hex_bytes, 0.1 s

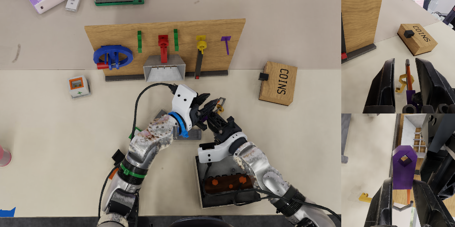R 97 870 257, -53 40 75, -14 -91 39, 22. L 100 846 296, 73 31 61, 68 -34 -64, 23. Camera 959, 0 96 29, 100 0 0

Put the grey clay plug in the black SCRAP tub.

75E8397D879178A991FFF80679578E7EB7AF8A5B12
